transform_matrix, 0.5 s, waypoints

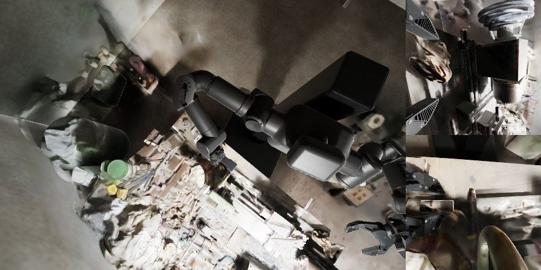R 222 -237 19, 5 29 -96, 98 -18 0, 39. L 262 445 232, 74 -30 -60, -37 -93 1, 108. Camera 278 -325 1176, -12 -6 -99, -49 87 1
right matrix: 0.175 0.983 0.050 0.222 0.939 -0.182 0.292 -0.237 0.296 -0.004 -0.955 0.019; gripper: 0.039
left matrix: 0.558 -0.367 0.744 0.262 -0.212 -0.930 -0.299 0.445 0.802 0.009 -0.597 0.232; gripper: 0.108

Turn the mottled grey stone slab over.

right matrix: 0.047 0.999 0.007 0.221 0.954 -0.047 0.297 -0.274 0.297 -0.007 -0.955 0.067; gripper: 0.018
